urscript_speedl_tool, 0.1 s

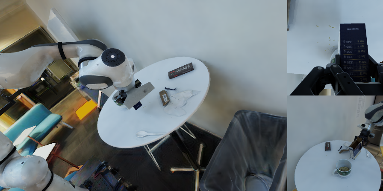R -288 383 654, -33 78 53, -86 -2 -51, 43. Camera 516, -28 50 82, 87 49 0

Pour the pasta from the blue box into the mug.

speedl(in_tool([-0.004, -0.002, 0.002, 0.00, 0.00, 0.00]), a=5)
rq_move(244)
